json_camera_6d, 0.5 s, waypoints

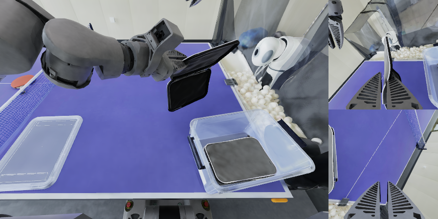R 99 -404 490, -22 5 97, -50 -86 -7, 19. L 69 -165 449, 62 -25 74, 47 88 -9, 12. Base. Head 0 49. Camera 650, 0 -66 -75
{"right": {"position": [0.099, -0.404, 0.490], "rotation": [-0.834, 0.506, -0.219, -0.505, -0.861, -0.067], "gripper": 0.019}, "left": {"position": [0.069, -0.165, 0.449], "rotation": [0.629, -0.406, -0.663, 0.469, 0.878, -0.092], "gripper": 0.012}, "base": [0.000, 0.000, 0.000], "head": [-0.002, 0.847]}

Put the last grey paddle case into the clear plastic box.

{"right": {"position": [0.107, -0.436, 0.479], "rotation": [-0.849, 0.460, -0.261, -0.449, -0.887, -0.104], "gripper": 0.014}, "left": {"position": [0.130, -0.169, 0.347], "rotation": [0.556, -0.413, -0.721, 0.330, 0.906, -0.265], "gripper": 0.000}, "base": [0.000, 0.000, 0.000], "head": [-0.002, 0.846]}
